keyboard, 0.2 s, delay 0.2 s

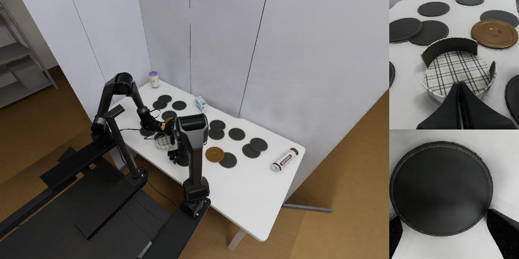R -51 876 563, 1 100 -1, 100 -1 -2, 97. L -50 842 709, 87 49 -2, -2 -1 -100, 0. Camera 890, 0 74 67, 100 0 0

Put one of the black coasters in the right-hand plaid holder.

R> d1 r20 w1 q2 x16
